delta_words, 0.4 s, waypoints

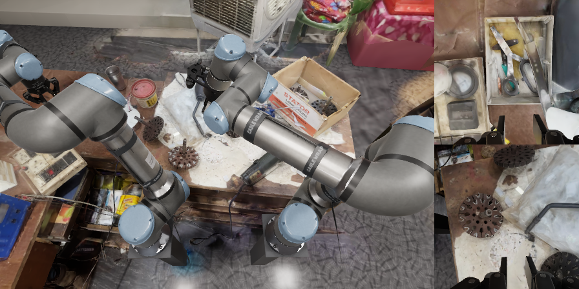R -43 755 570, -25 97 7, 31 1 95, 23. L -702 854 695, 1 100 0, 74 0 67, 33. Camera 1056, -1 87 49, 100 1 0

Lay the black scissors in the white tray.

done
